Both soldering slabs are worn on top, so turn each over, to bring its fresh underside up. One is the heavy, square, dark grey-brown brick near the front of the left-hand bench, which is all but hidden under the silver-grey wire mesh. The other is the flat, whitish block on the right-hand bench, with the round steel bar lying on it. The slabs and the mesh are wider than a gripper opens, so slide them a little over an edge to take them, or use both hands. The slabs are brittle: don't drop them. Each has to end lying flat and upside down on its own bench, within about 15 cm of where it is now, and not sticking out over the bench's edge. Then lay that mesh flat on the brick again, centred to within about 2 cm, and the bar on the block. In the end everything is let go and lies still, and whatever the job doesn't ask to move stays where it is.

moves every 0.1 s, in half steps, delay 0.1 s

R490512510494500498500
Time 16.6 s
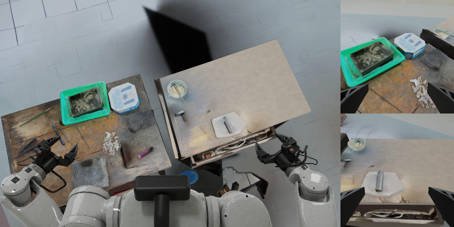C572 R599766305469556577593501537089e598698187 L396767304533557576593496463090e430749201

R482524519489500495500
R455544540478496490489
R441562554469496488489
R427566566466492486484
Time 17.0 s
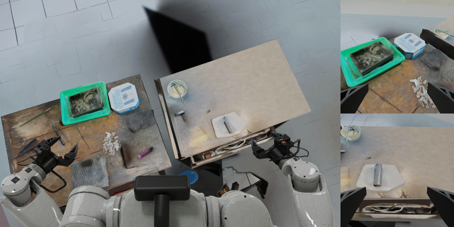C572 R593775312474570567593500536079e606699199 L396767304533557576593496463090e430749201

R427572566464492485489
R424570567464492485485
R428574565463492484489
R435574562464492482485
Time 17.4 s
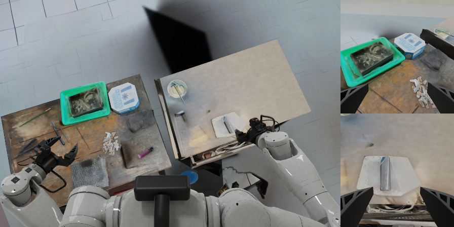C572 R579790325480587545593502537061e617697233 L396767304533557576593496463090e430749201

R443572558465492480489
R457554543473492483491
R471538531482492487500
R489518516492496494500
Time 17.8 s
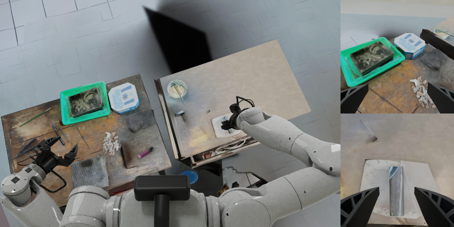C572 R570801334488596526592500540048e613686269 L396767304533557576593496463090e430749201

R495504507
hold
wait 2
R501510498
R501518498
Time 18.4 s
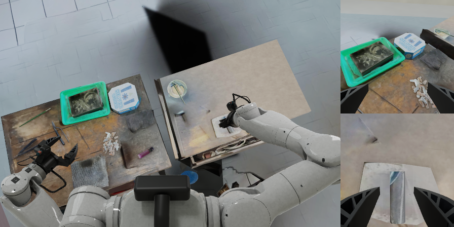C572 R569803335489596525591500541048e610686274 L396767304533557576593496463090e430749201

R502532497500502500500
R502540497
R502544497
R501542498
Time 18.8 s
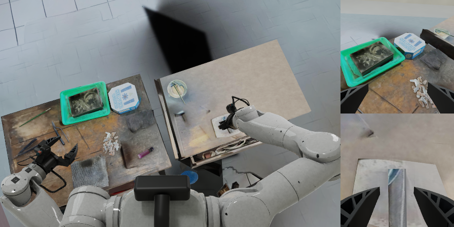C572 R570810335489596525592500540048e609688277 L396767304533557576593496463090e430749201

R500522500500500500460
R500504500500500500460
R498496503502500501465
R499496502500500500475
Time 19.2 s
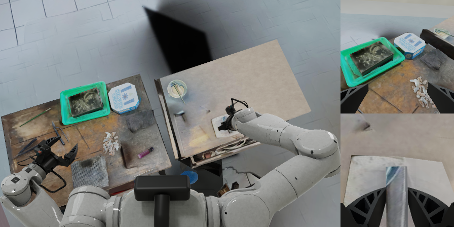C572 R570813334489596525592500540025e608690279 L396767304533557576593496463090e430749201

R499496502500500500475
R499498504502500501475
R499498504
R498498503
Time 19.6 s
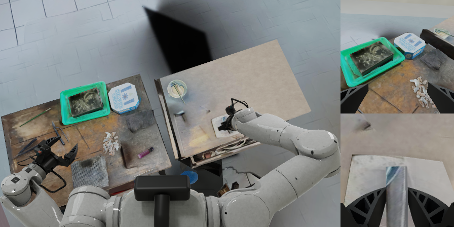C572 R570813334489596525592500540025e608690278 L396767304533557576593496463090e430749201

hold
hold
R500490503
R499484502
R500472500
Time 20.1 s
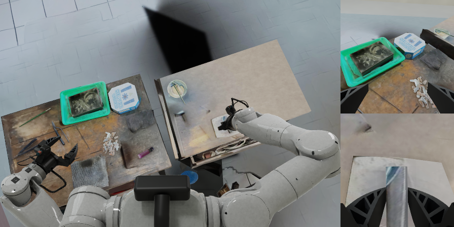C572 R570811335489596525592500540025e609689277 L396767304533557576593496463090e430749201

R500464500
R500470503
R502478501
R501488498
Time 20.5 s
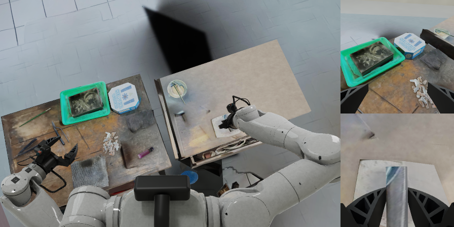C572 R570805335489596525592500540025e610687275 L396767304533557576593496463090e430749201

hold
hold
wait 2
R489502495
R475504490
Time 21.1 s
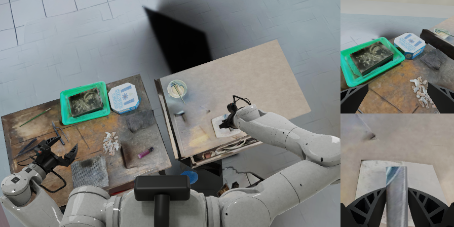C572 R570805334489596526592500540025e610687275 L396767304533557576593496463090e430749201

R443506480
R422506472
R403508464
R400508462
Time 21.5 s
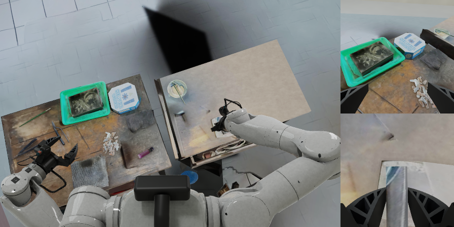C572 R559806331490596526592499539025e608688278 L396767304533557576593496463090e430749201

R408514465
R420520471
R449532479
R468538487
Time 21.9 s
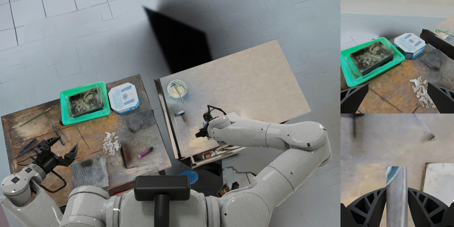C572 R541810324489596526592500540025e602693286 L396767304533557576593496463090e430749201

R489538495
R496532499
R497520500500500500519
R497510500500500500519
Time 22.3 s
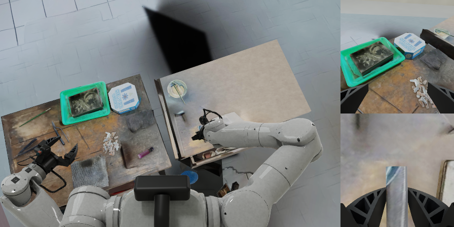C572 R540816323489596525592500540026e599696289 L396767304533557576593496463090e430749201

R496504499500500500516
R498504496
R500502497
hold
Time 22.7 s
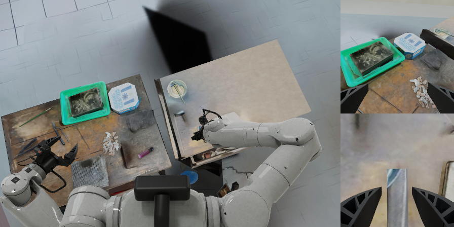C572 R540816324489596526592500540043e598696289 L396767304533557576593496463090e430749201

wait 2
R498490499
R498478499
R504462508499510504500
R511452515498522506500
R524464532498544513491
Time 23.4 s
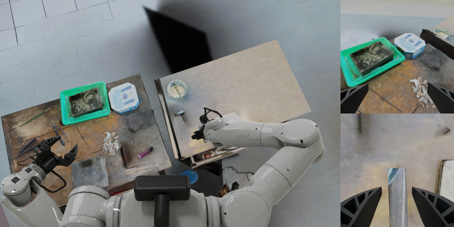C572 R541810324489596525595502533043e601695286 L396767304533557576593496463090e430749201

R532480542496560519491
R544494548495572521486
R545496551494576523490
R548498550494576523486
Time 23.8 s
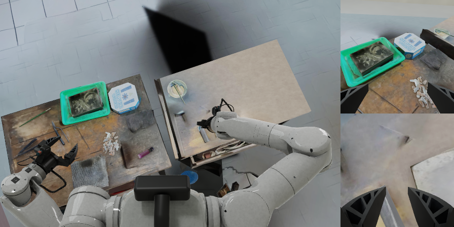C572 R547808332487595527598516490029e605695281 L396767304533557576593496463090e430749201

R548498553495576521491
R547500552494576523487
R545498554494576523491
R545498551495572521491
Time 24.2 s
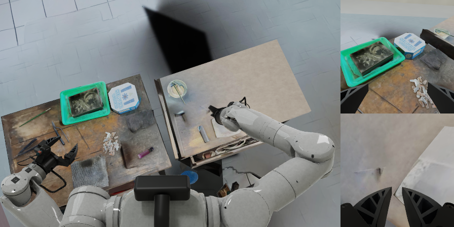C572 R557807343487595530568530433011e608698278 L396767304533557576593496463090e430749201

R542498549496568519495
R532500535497550515492
R521500522499532509500e504530483
R512500511499516504500e506524485
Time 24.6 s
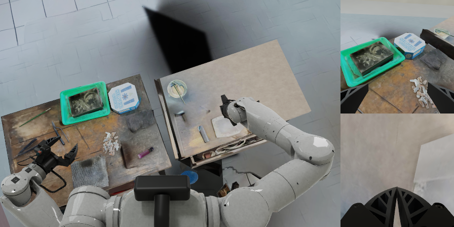C572 R563807350488594532537534414000e608700277 L396767304533557576593496463090e430749201

R505500503
hold
hold
hold
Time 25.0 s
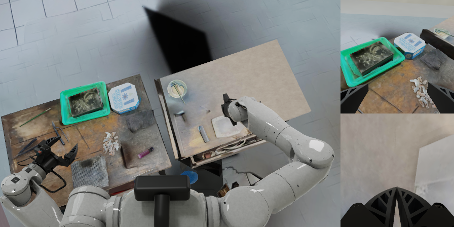C572 R564807351488594532533534412000e608703275 L396767304533557576593496463090e430749201

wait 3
R499506502
R499514504
R498528506
R498540506e489538502
R501538496e493540493
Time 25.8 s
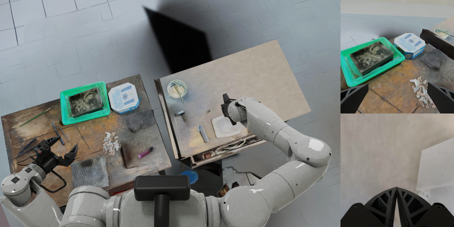C572 R564812352488594533533535412000e608706276 L396767304533557576593496463090e430749201

R502528490
R507514480
R511506471
R516504460e520508460
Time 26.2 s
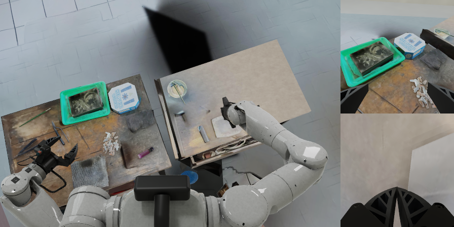C572 R564816350488594533533535412000e608710273 L396767304533557576593496463090e430749201

R518504454e522508454
R519502452
R519502455
R517502461
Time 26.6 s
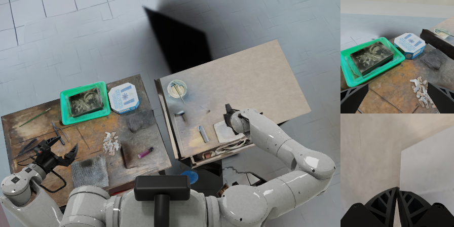C572 R568816342488594533533535412000e612709266 L396767304533557576593496463090e430749201

R515504461
R508504474
R504504488
R501504496
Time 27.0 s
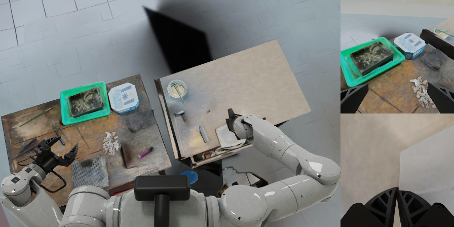C572 R570815337488594533532535412000e614707261 L396767304533557576593496463090e430749201

R502504497
R501504496
R501504496
R501504496
R501502496
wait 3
R504478491512500504500
R507456480523500509500
R522450452540500516515
R531452431554500521515
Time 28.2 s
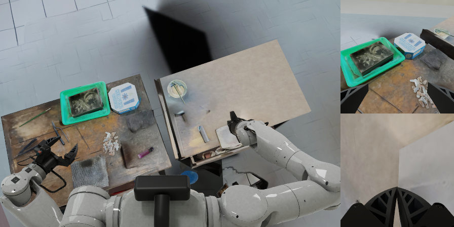C572 R570808333481585550530553421003e617702253 L396767304533557576593496463090e430749201

R544474402558502521521
R545486397563502525512
R546510393563502525506
R549524391566502524500
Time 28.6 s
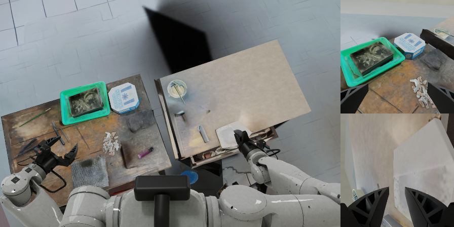C572 R578804318471554579519584449023e619700243 L396767304533557576593496463090e430749201

R538546407558500521513e470624535
R525562422551498518513e454650527
R512560452532498510510e454624510
R497550483512498504500
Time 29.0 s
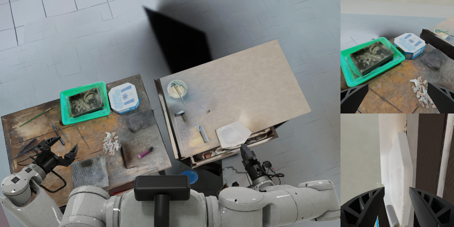C572 R583814303467524591508597477036e614717247 L396767304533557576593496463090e430749201

R501514508508500503500
R499502504
R501496506
R500496507
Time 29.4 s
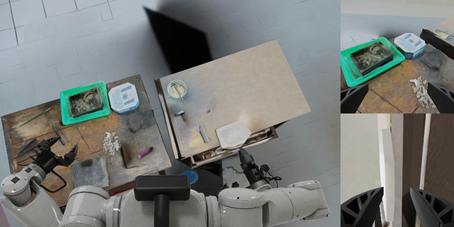C572 R583816303466522592507598480038e611724247 L396767304533557576593496463090e430749201

R500494507
R500494507
R499496504
R500498503
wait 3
R496498509
R495498518
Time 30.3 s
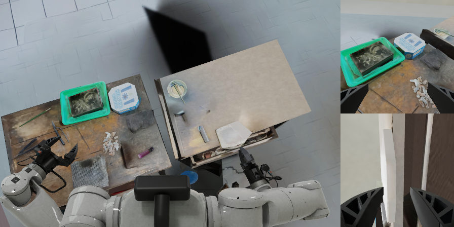C572 R583816304466521592507598480038e611724247 L396767304533557576593496463090e430749201

R491498530
R486498537500502500500e501500491
R483498542e501502488
R488498538
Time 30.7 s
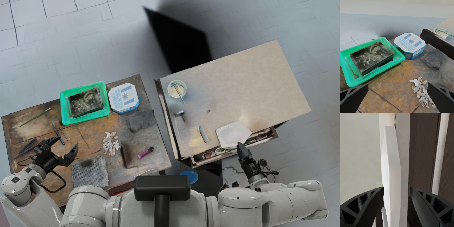C572 R581816310467521592507598480038e611724247 L396767304533557576593496463090e430749201

R494500523501500498461
R493500510501500498461
R498502503500500500475
R499502502500500500482
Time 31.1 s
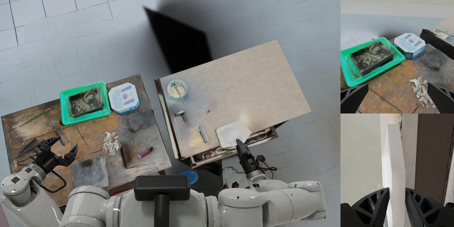C572 R580815315467520592507598481018e611725247 L396767304533557576593496463090e430749201

R498502499498500499482e501500491
R500502497498500499482e502500490
R502502497
R502504497
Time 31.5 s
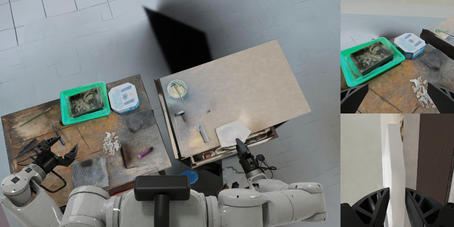C572 R579815315467520592507598481018e611725246 L396767304533557576593496463090e430749201

R501504496
R501504498
R501502498
hold
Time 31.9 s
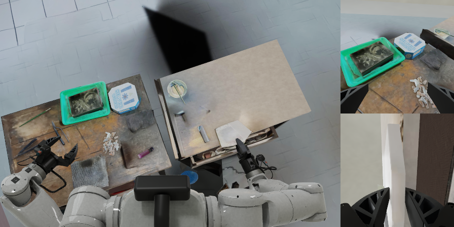C572 R579815315467520592507598481018e611725246 L396767304533557576593496463090e430749201

hold
hold
hold
R499484502
R498468503
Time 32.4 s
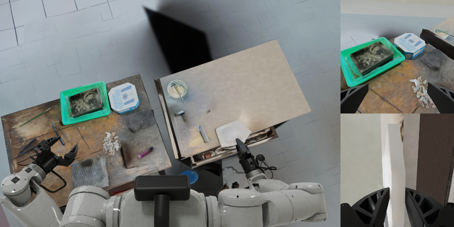C572 R579815315468521592507598481018e611724246 L396767304533557576593496463090e430749201

R496450512
R492440521
R493448520503500502485
R493456520506500502486
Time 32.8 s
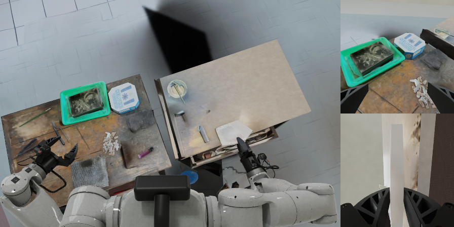C572 R579807316468524592507597478015e615716245 L396767304533557576593496463090e430749201

R496472517506500502486
R495480514506498502490
R498486510
R499486512
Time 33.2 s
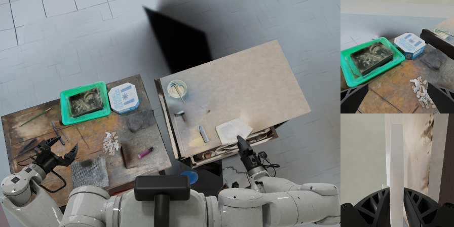C572 R578806316467523592508597478015e616714245 L396767304533557576593496463090e430749201

R498486510
R496486509
R497488508
R498494506
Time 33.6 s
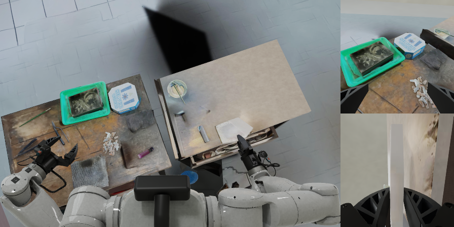C572 R578804317467522592507598480015e616714245 L396767304533557576593496463090e430749201

R499496504
hold
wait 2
R499488502502498490490
R498476503503494478490
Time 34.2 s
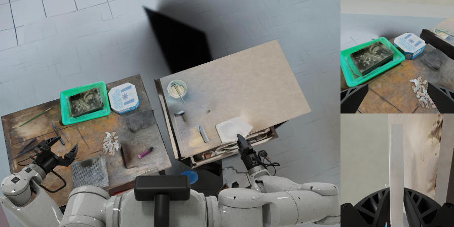C572 R578804318467521592509598481015e616713245 L396767304533557576593496463090e430749201

R498456510509488455490
R497442515513484436490
R496442517519480428490
R496450517522476423490
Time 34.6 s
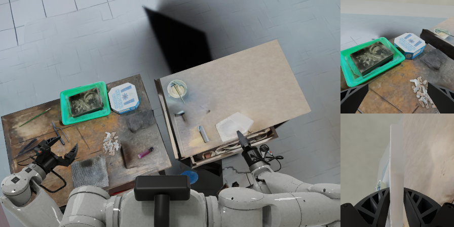C572 R577794321466527590552585494015e619702243 L396767304533557576593496463090e430749201

R497464515524476417490
R499470516527476416490
R498478513530474419490
R502484511532472415490
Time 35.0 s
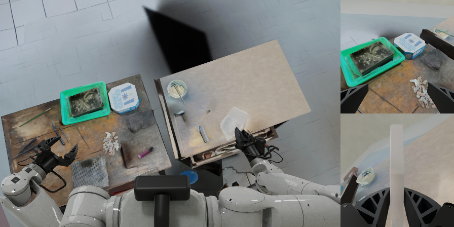C572 R576789323466532588590539520015e620695241 L396767304533557576593496463090e430749201

R503490507536472410490
R504492505538470407490
R505492503541468402490
R504494501544466402490
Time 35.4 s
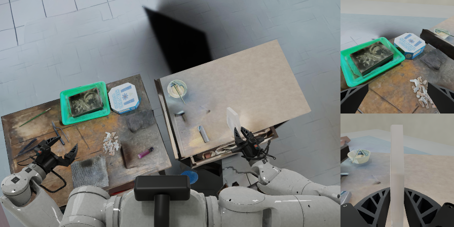C572 R576789323466533588591487539015e620695241 L396767304533557576593496463090e430749201

R505504493543468403490
R506516485542470408490
R508530479537476423490
R510540478535480429490
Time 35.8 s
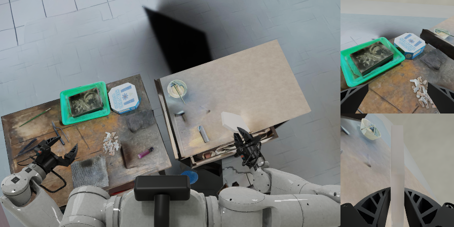C572 R577791322467528590542419540015e619700243 L396767304533557576593496463090e430749201

R516556477532482437490
R520566475529484445490
R519566477521488459490
R513562478515490471490
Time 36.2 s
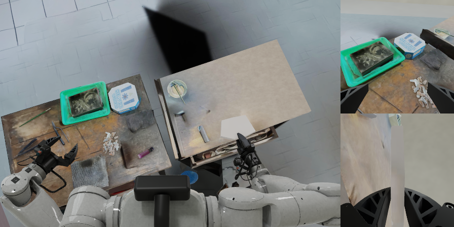C572 R581802318467523592503403526015e617710245 L396767304533557576593496463090e430749201

R507548483510494485490
R504540488503498495490e481538516
R501530491503500500514e485530514
R499524494502498501506
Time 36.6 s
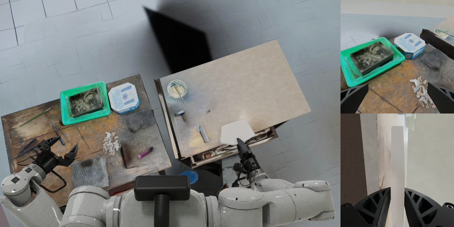C572 R582811316466521592492402520015e613719248 L396767304533557576593496463090e430749201

R497526493499500502523
R499524494500500500517
R497514493500500500511
R499506494
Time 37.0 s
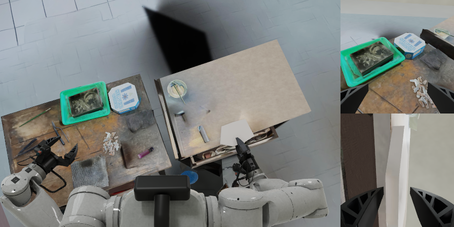C572 R582815316466521592492402519038e611723249 L396767304533557576593496463090e430749201

R499502494
R499502494
R499502494
R499502494
R499500494
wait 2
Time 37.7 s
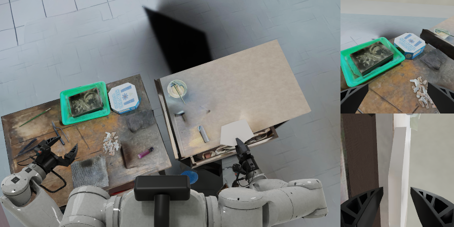C572 R582816315466521592492402519039e611724249 L396767304533557576593496463090e430749201

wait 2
R511500484
R521502466
R522496464
R516484474
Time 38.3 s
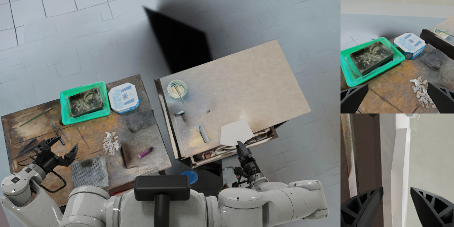C572 R584815311466521592492402519039e611723248 L396767304533557576593496463090e430749201

R505476493
R498474506
R492482521
R490490532
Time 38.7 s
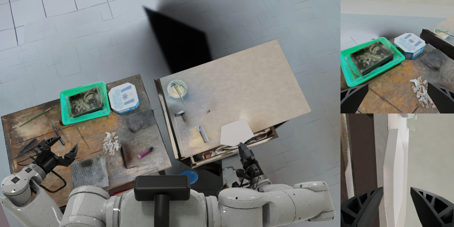C572 R585811310466522592492402520039e613719247 L396767304533557576593496463090e430749201

R487494540
R485496543
R481496545
R480494547
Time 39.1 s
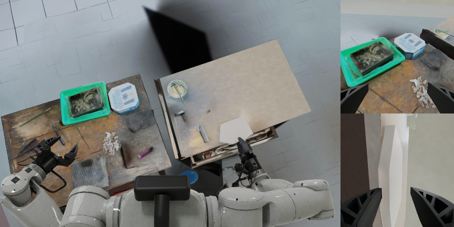C572 R583811316466522592492402520039e613719248 L396767304533557576593496463090e430749201

R484494540
R486494534
R491496520
R495496511
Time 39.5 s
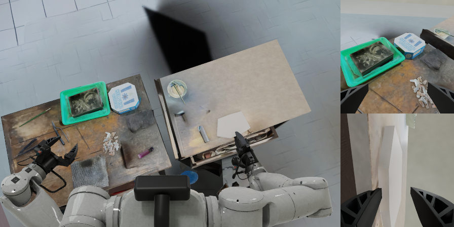C572 R581811323466522592492402520039e613720250 L396767304533557576593496463090e430749201

R498498506
R498498506
R498498506
R497496505
R498496503
hold
